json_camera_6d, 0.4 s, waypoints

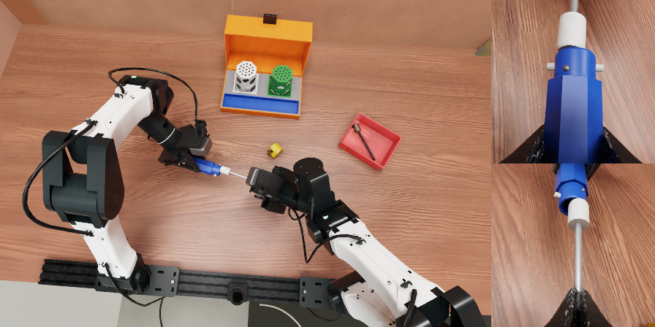R 24 44 739, -71 -23 66, 33 -94 3, 5. L -118 1 762, 57 60 56, -30 79 -54, 32. Camera 814, 1 -32 -95
{"right": {"position": [0.024, 0.044, 0.739], "rotation": [-0.615, -0.243, -0.750, 0.335, -0.942, 0.031], "gripper": 0.005}, "left": {"position": [-0.118, 0.001, 0.762], "rotation": [0.763, -0.145, -0.629, -0.295, 0.788, -0.540], "gripper": 0.032}}

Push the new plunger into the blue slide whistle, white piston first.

{"right": {"position": [0.042, 0.057, 0.745], "rotation": [-0.619, -0.252, -0.744, 0.339, -0.940, 0.037], "gripper": 0.000}, "left": {"position": [-0.112, 0.003, 0.758], "rotation": [0.745, -0.150, -0.650, -0.311, 0.784, -0.537], "gripper": 0.000}}
